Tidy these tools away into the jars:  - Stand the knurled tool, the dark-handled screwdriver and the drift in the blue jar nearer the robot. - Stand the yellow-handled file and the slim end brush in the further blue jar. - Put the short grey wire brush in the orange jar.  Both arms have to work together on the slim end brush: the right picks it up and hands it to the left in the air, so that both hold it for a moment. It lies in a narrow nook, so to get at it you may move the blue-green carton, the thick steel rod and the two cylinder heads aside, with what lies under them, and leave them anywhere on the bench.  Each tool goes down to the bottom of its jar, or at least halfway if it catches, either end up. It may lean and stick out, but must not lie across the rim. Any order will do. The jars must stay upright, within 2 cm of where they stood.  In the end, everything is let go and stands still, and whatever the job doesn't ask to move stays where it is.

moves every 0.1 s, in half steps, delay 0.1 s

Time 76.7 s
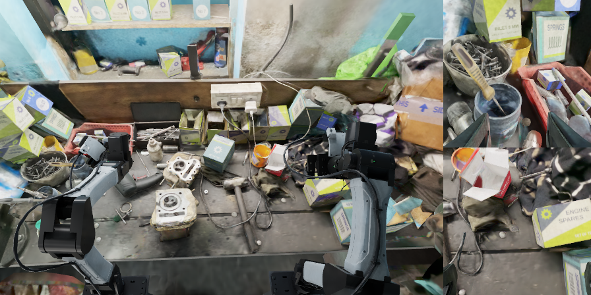C556 R578666348498588548600502502098 L379697379415533541538484591043

R485518510496508500460 L576432520521538458500
R470534521494514499460 L578426520521538456500
R455550529492520499460 L573428516520534460500
R452560533490526499468 L569434515518530462500
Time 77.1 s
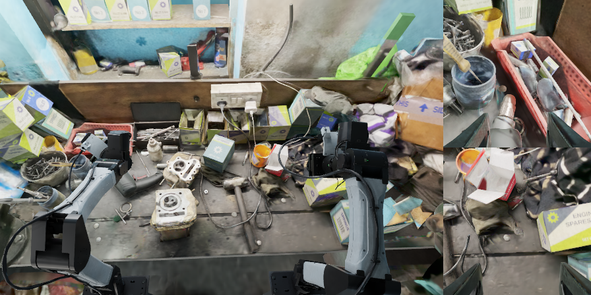C556 R575667350497587549600502502060 L389694380430547554550478584043

R456560534488528499479 L561438513516526465500
R458560536490528497494 L557438510516524467500
R458558538494526495500 L555434508515524469500
R454560537494524495500 L558430506515522469500
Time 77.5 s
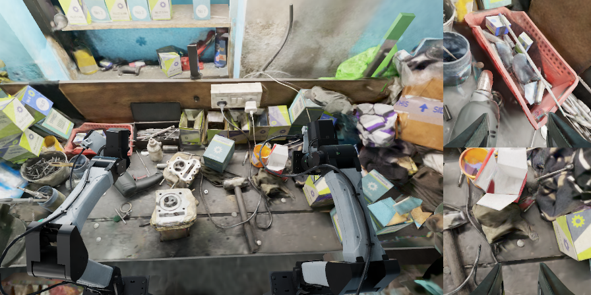C556 R565676356500589545600502495029 L398691381446557563557469576043

R471546525494520495500 L544434507517516476500
R471546527496520496500 L544436507517516474500
R464546532498520496500 L546438503513518473500
R452556539499520494500 L552434502513522471500
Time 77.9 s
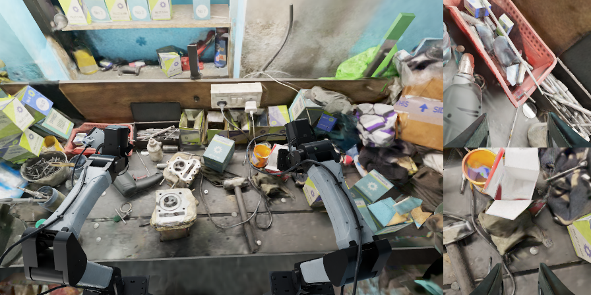C556 R556684362505590544599501487029 L406688381461563567560462570043

R469550527497516494500 L542434502515516475500
R469548527499518494500 L544434503513516475500
R464544534503518494500 L548436501511518473500
R451552543502518496500 L556434502511520471500
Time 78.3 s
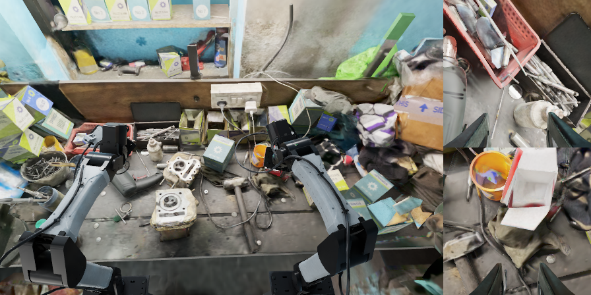C556 R550690367507590543598500482029 L411686381472566569562457566043

R467540531500516496500 L542440502513516475500
R468536533502516496500 L544440503511516475500
R462532540506516497500 L546440499509518473500
R451542549508516497500 L552434500511520471500
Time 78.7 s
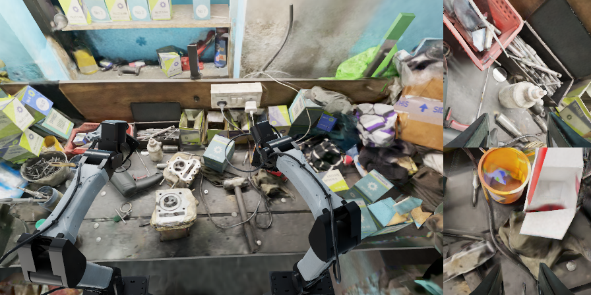C556 R542698372511591541597499477029 L418684381485569571563452561043

R464532536507514495500 L544442501511516475500
R468534537507514495500 L544442499509516475500
R465534545508514497500 L549436497509518473500
R456546552508514497500 L554432500509520471500
